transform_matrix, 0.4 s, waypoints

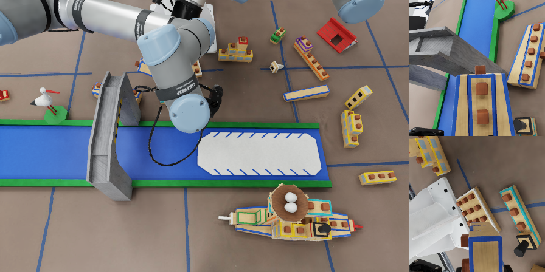R 361 -26 162, -77 -10 -63, 62 -37 -69, 51. L 319 -45 177, 60 -39 -70, -78 -9 -62, 14. Camera 845 -9 791, -42 7 -91, 8 100 5
right matrix: 0.171 0.619 -0.767 0.361 0.922 -0.374 -0.097 -0.026 -0.347 -0.690 -0.635 0.162; gripper: 0.051
left matrix: -0.185 -0.777 0.601 0.319 -0.916 -0.086 -0.392 -0.045 0.356 -0.623 -0.696 0.177; gripper: 0.014

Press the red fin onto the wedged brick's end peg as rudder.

right matrix: 0.221 0.635 -0.740 0.390 0.913 -0.401 -0.071 -0.048 -0.342 -0.661 -0.668 0.239
left matrix: -0.184 -0.777 0.602 0.319 -0.916 -0.087 -0.392 -0.045 0.357 -0.624 -0.695 0.176; gripper: 0.000
